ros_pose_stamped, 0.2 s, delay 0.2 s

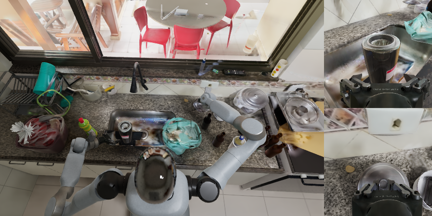R 678 -314 130, 51 -9 -85, -16 -99 1, 21. L 389 337 69, 54 -61 -59, -72 -69 6, 101. Camera -121 -31 1287, 53 3 -85, 5 -100 -1
right_pose: {position: {x: 0.6781, y: -0.3135, z: 0.1300}, orientation: {x: 0.960, y: -0.078, z: 0.268, w: 0.027}}
right_gripper: {position: 0.0213}
left_pose: {position: {x: 0.3886, y: 0.3374, z: 0.0685}, orientation: {x: 0.825, y: -0.335, z: 0.407, w: 0.202}}
left_gripper: {position: 0.1013}

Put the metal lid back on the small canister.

right_pose: {position: {x: 0.6769, y: -0.3573, z: 0.1364}, orientation: {x: 0.956, y: -0.093, z: 0.276, w: 0.027}}
right_gripper: {position: 0.0044}
left_pose: {position: {x: 0.3886, y: 0.3375, z: 0.0687}, orientation: {x: 0.825, y: -0.335, z: 0.408, w: 0.202}}
left_gripper: {position: 0.1018}
